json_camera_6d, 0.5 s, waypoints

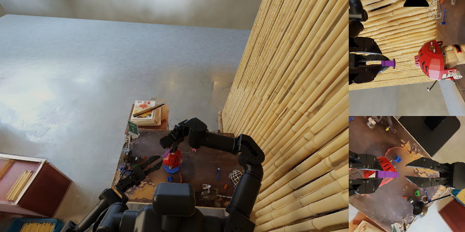R -24 209 1046, -23 62 75, -62 -69 38, 18. L -88 267 1019, 82 -49 30, -57 -72 40, 26. Camera 1261, 2 -66 -75
{"right": {"position": [-0.024, 0.209, 1.046], "rotation": [-0.750, 0.375, -0.545, -0.619, -0.688, 0.379], "gripper": 0.018}, "left": {"position": [-0.088, 0.267, 1.019], "rotation": [-0.020, 0.495, 0.869, -0.571, -0.719, 0.396], "gripper": 0.026}}

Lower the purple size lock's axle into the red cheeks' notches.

{"right": {"position": [-0.022, 0.205, 1.049], "rotation": [-0.655, 0.581, -0.483, -0.746, -0.597, 0.295], "gripper": 0.000}, "left": {"position": [-0.140, 0.309, 1.036], "rotation": [0.007, 0.543, 0.840, -0.646, -0.638, 0.418], "gripper": 0.027}}
